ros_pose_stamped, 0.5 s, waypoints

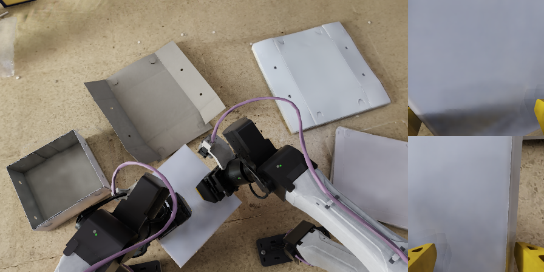R 192 -33 150, 10 60 -79, 57 -69 -45, 63. L 113 89 152, 7 -26 -96, 40 -88 26, 94. Camera 62 6 812, 34 -6 -94, -19 -98 0
right_pose: {position: {x: 0.1915, y: -0.0332, z: 0.1502}, orientation: {x: -0.908, y: -0.268, z: -0.142, w: 0.288}}
right_gripper: {position: 0.0629}
left_pose: {position: {x: 0.1127, y: 0.0891, z: 0.1518}, orientation: {x: 0.969, y: 0.206, z: 0.008, w: 0.135}}
left_gripper: {position: 0.0944}

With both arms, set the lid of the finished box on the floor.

right_pose: {position: {x: 0.1451, y: -0.0850, z: 0.0896}, orientation: {x: -0.889, y: -0.295, z: -0.109, w: 0.331}}
right_gripper: {position: 0.0624}
left_pose: {position: {x: 0.1117, y: 0.0039, z: 0.1067}, orientation: {x: 0.944, y: 0.250, z: 0.051, w: 0.209}}
